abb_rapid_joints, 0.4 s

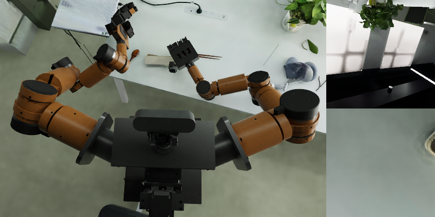R joints 144 -84 -4 73 -35 -70 -82, 459 -54 36, 0 0 -100, -99 15 0, 68, tips -93 -71 151, -124 -148 150, -92 -160 152, -38 -91 42, -19 -109 34. L joints -122 -80 -60 107 36 -91 16, 609 177 276, 45 -78 44, 64 -7 -77, 88, tips -96 65 156, -131 159 153, -106 178 150, -37 90 41, -19 109 34. Camera -143 -5 1248, 24 1 -97, 3 -100 -1
T_ROB_R: MoveAbsJ [143.9,-84.4,-4.2,73.4,-34.7,-70.1,-82.0], vmax, fine, tool0;
T_ROB_R: g_MoveTo 68.4;
T_ROB_R: Set_thumb [-92.9,-70.6,151.5];
T_ROB_R: Set_index [-123.8,-148.2,150.3];
T_ROB_R: Set_middle [-92.1,-159.8,152.2];
T_ROB_R: Set_ring [-37.6,-90.6,41.9];
T_ROB_R: Set_little [-19.1,-109.0,34.4];
T_ROB_L: MoveAbsJ [-122.0,-80.3,-59.5,107.0,36.1,-90.5,16.4], vmax, fine, tool0;
T_ROB_L: g_MoveTo 88.2;
T_ROB_L: Set_thumb [-96.0,65.2,156.2];
T_ROB_L: Set_index [-130.7,158.6,153.1];
T_ROB_L: Set_middle [-106.4,178.4,150.1];
T_ROB_L: Set_ring [-37.3,90.5,41.3];
T_ROB_L: Set_little [-18.9,109.2,33.7];

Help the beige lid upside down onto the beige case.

T_ROB_R: MoveAbsJ [144.1,-84.3,-3.8,74.3,-34.3,-70.4,-82.9], vmax, fine, tool0;
T_ROB_R: g_MoveTo 77.9;
T_ROB_R: Set_thumb [-92.9,-68.0,153.6];
T_ROB_R: Set_index [-125.2,-151.2,153.8];
T_ROB_R: Set_middle [-98.9,-168.5,152.2];
T_ROB_R: Set_ring [-37.9,-90.8,41.7];
T_ROB_R: Set_little [-18.9,-109.0,35.1];
T_ROB_L: g_MoveTo 87.6;
T_ROB_L: Set_thumb [-96.4,65.5,156.0];
T_ROB_L: Set_index [-131.3,159.3,152.8];
T_ROB_L: Set_middle [-106.1,178.1,150.2];
T_ROB_L: Set_ring [-37.3,90.8,41.7];
T_ROB_L: Set_little [-19.0,109.4,33.9];
